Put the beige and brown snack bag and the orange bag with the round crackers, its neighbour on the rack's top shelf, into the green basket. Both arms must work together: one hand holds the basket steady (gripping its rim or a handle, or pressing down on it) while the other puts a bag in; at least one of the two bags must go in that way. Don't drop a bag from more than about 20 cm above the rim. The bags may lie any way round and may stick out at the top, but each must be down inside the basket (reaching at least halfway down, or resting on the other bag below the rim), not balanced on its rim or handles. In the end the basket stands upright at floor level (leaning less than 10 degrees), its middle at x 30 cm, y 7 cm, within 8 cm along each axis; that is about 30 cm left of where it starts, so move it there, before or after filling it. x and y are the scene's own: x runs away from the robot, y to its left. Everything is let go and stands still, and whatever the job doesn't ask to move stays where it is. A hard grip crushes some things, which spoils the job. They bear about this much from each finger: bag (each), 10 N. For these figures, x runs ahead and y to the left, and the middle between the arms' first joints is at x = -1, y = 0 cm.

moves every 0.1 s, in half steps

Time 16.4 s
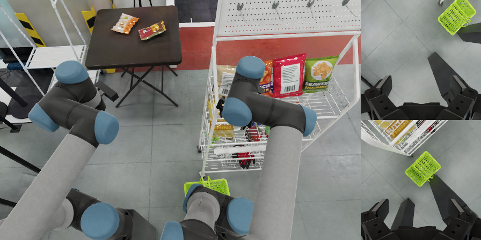C558 R550681361501600500577499436085 L428679358502600500576499435085

R500500506501502501500 L501518501501502499500
R503502511 L504536504
R505504524504508501500 L509576505501506496500
R506504531506510503500 L511600508501510493500
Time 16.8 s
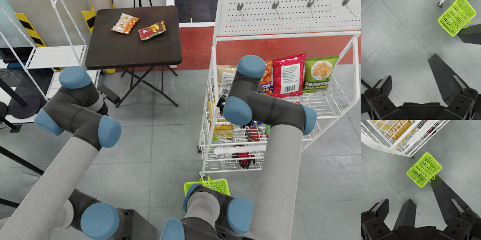C558 R550681364500600502575501434085 L429687359504600501575498433085

R509506542509516505500 L514634511501514490500
R511506549510516507500 L516646512501514490500
R514508561511520505500 L516658512501514490500
R514508569513522507500 L516658512503514489500
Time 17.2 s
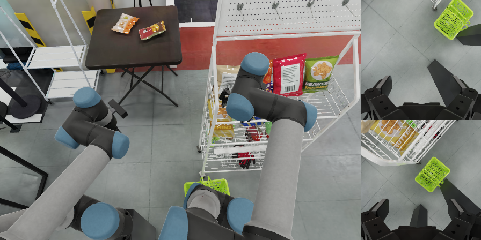C558 R552682373497600509568508427085 L432712362511599503568495427085

R517510575514524508500 L516658512503514489500
R519510579516524510500 L517658511501514490500
R519512579514526508500 L517658511501514490500
R519512579514526508500 L516658510501514490500
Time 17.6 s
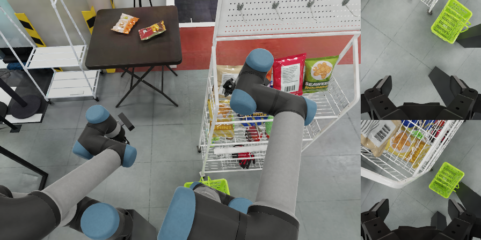C558 R555684387494598519555519419085 L435740365518598504561492421085

R519512579514526508500 L514658508501514490500
R517510580516524507500 L514656508501514490500
R517510580516526507500 L514656508501514490500
R517510580514526508500 L514656508503514489500
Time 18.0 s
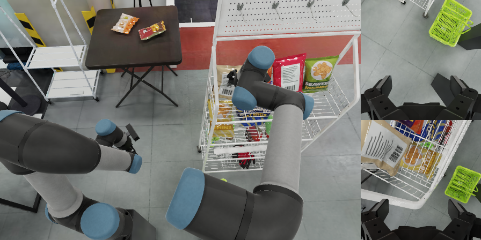C558 R559685402494595529541529414085 L438768368524597504553490416085

R517510577516526510500 L517656508501514490500
R516510579516524510500 L519656507501514490500
R517510577516524510500 L523654508501514490500
R519512579514526508500 L524654507503516489500
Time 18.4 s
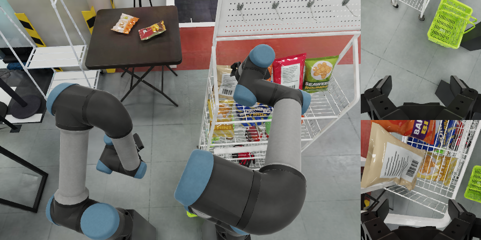C558 R562686414494592539528539412085 L442792370530595503546489412085

R517512577514526508500 L531652508503516489500
R516512576514524508500 L534652505503516489500
R514512566513520507500 L540650505503516489500
R513510559510518507500 L542650502501516487500
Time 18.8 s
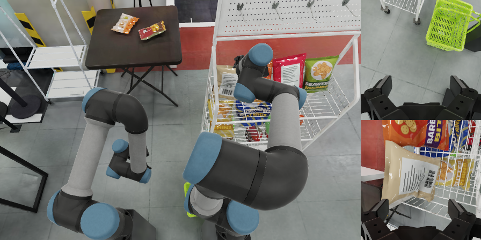C558 R565688429497587548511549413085 L449822372538592502535488407085

R508508547509516505500 L550648503501514487500
R508508541507512504500 L552648500501510487500
R503506528506508503500 L559644499503510489493
R503506523503506503500 L564642497503510489493
